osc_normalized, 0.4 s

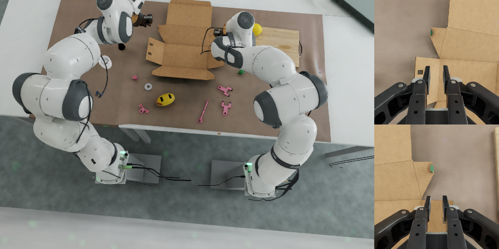R 649 -141 98, 40 16 -90, -5 -98 -19, 22. L 625 248 194, 42 -26 -87, 5 -95 31, 22. Camera -141 -8 1182, 26 1 -97, 8 -100 1

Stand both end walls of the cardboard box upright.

[-0.146, -0.089, -0.025, 0.347, 0.066, 0.060, 0.50, -0.172, 0.121, -0.143, -0.343, 0.022, -0.049, 0.50]
